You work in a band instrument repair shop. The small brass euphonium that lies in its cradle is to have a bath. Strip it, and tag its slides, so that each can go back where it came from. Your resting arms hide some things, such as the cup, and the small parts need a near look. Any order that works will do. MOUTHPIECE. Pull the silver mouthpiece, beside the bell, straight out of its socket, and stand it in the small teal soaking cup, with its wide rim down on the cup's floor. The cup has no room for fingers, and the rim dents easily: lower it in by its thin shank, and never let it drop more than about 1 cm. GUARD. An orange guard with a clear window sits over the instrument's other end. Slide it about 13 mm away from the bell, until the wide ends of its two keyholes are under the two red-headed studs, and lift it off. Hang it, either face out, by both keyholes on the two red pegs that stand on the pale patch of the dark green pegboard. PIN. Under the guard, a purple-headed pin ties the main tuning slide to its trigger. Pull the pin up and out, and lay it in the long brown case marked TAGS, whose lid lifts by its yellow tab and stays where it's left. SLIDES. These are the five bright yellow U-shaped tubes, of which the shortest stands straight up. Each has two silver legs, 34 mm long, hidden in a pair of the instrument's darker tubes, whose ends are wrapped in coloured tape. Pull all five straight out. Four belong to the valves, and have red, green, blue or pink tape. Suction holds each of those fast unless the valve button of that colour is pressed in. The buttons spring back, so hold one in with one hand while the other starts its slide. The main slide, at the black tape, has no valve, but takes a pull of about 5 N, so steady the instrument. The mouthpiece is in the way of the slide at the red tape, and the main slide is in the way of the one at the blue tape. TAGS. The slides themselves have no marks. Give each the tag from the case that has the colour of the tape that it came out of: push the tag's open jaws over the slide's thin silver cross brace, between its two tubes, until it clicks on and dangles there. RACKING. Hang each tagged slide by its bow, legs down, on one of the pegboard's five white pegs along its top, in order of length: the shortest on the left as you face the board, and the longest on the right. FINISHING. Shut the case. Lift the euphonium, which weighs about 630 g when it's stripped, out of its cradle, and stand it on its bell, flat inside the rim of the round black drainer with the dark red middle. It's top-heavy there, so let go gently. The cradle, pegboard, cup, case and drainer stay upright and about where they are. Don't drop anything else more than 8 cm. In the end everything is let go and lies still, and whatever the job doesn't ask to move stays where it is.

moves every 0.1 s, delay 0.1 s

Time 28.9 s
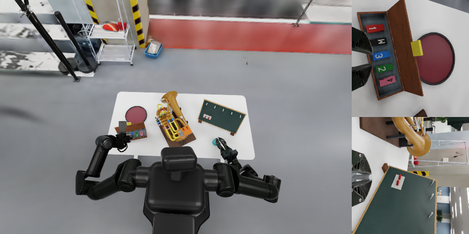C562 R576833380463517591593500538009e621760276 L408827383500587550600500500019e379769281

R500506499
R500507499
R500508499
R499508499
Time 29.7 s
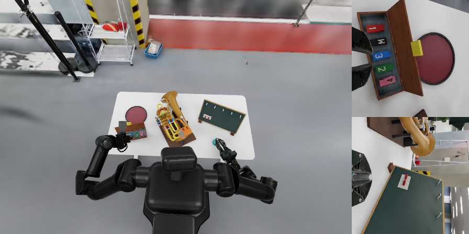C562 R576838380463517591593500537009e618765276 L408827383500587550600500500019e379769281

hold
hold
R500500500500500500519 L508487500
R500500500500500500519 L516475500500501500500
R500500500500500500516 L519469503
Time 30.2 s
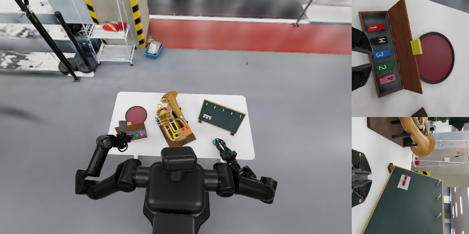C562 R576838380463517591593500538016e618764276 L410824383500587550600500500019e378768283

R500500500500500500507 L513479502
R499485500 L513488506503506499500
R498470500 L516493510505510498500
R498464500 L517492512506510498500
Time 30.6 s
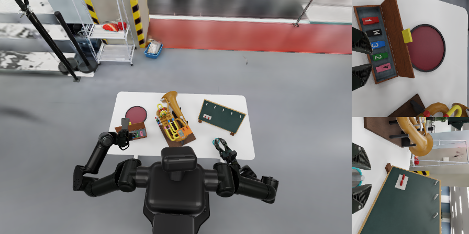C562 R576834380463517591593500537027e620761276 L417816385504585552600499494019e376765286

R498478499 L512494508504506499500
R491481500498499500500 L511497508503507499494e499499503
R484476501 L513499510504510498494e499499502
R479469502499499499500 L513499511505511498500
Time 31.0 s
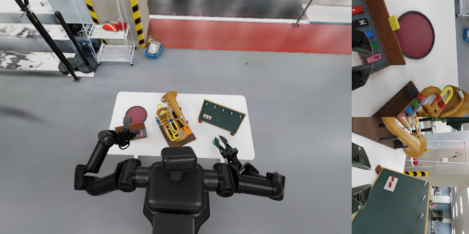C562 R573823381463518591593500538027e625751279 L422814389513582556598497482017e377767288

R485481501 L509500507504507499500
R485480501499498499506 L509500507504507499500
R483476502498499499506 L514500509504510498500e496494500
R478469503498499500505 L515500510505511498500e495492501
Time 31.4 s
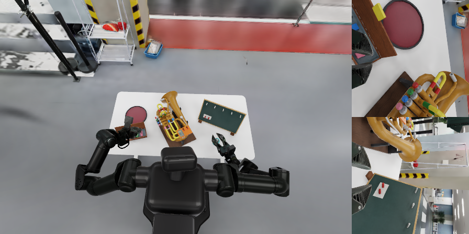C562 R566814382462520590592500539030e627741283 L427814393523577559595496469014e377767288

R485480502 L508501506503507499500
R484480502499499499500 L509502505502507499495
R480478503 L512500510505509498495
R474470505500498500500 L514501511505510498500
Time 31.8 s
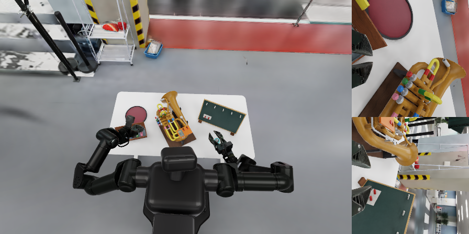C562 R559805383462523590592500539033e629733287 L432813397533572561590496457012e375765288

R483481503 L509503505502507499500
R481485504499499499508 L508502506503507499500
R474486506498499499508 L512500510505509498500
R466478507500498500506 L513502510504510498500
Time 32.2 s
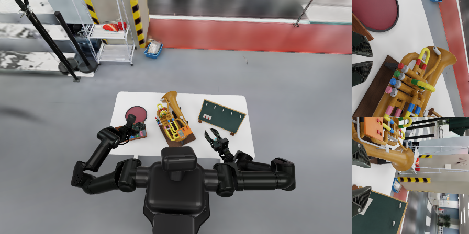C562 R551798384460525588591500541037e629730288 L437813401542567560584496445009e374762290

R479485505 L508502507503507499500
R477489506500500501505 L508501508503507499500
R470495507499500500505 L512501509504510498500
R463489508 L512500512505510498500
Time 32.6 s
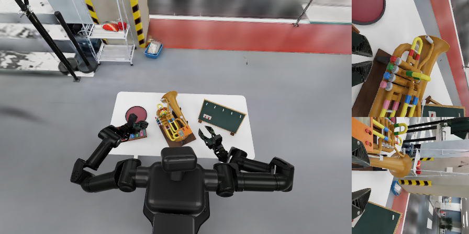C562 R540795387459527587591499542042e628736287 L442813404552563558576497435009e373761292

R477491507 L508502508503506499500
R476493507500500501500 L510510508502504500491
R470497508 L515518510502504499491
R463493509 L520523511502505498500
